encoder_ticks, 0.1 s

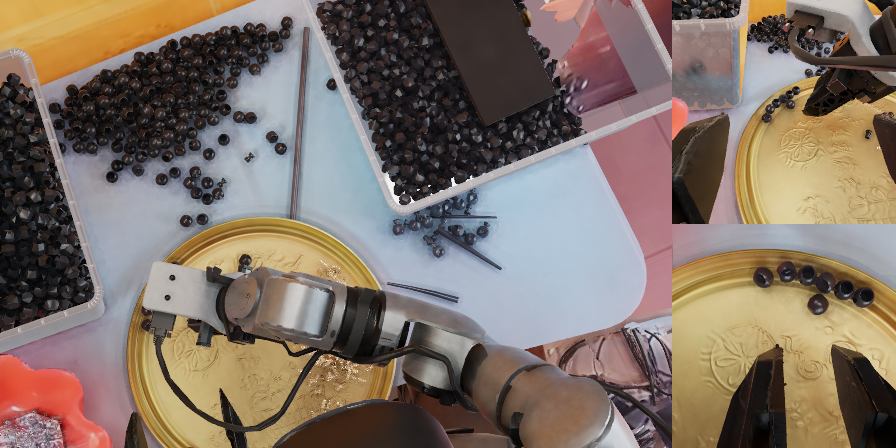R joints -47 9 39 16 16 69 5, 259 106 44, 26 46 -85, 84 -54 -3, 25. L joints 56 14 -6 -44 -4 -3 -4, 156 148 137, 94 -11 -32, -12 -99 0, 80. Camera 100 8 1027, 19 -8 -98, -38 -93 0
1511,2145,2492,2234,2230,2838,2102,25,2685,2202,1985,1545,2000,2009,2003,80

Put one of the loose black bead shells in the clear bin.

1547,2181,2443,2233,2244,2838,2022,25,2685,2202,1985,1545,2000,2009,2003,80
